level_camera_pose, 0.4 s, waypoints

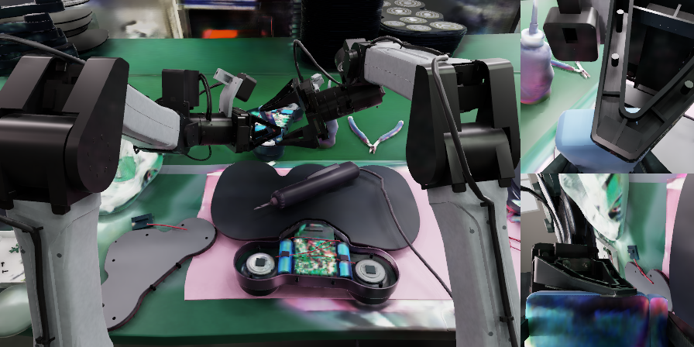R 18 377 592, -93 36 -1, 36 93 -12, 73. L 9 388 593, 90 24 36, 42 -28 -86, 29. Camera 541, -2 64 76, 100 3 0
R504594398407536499536593488073 L502597398590524536542472414029

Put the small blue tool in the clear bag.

R504594398406535499535593487098 L502597398590525536543472414013
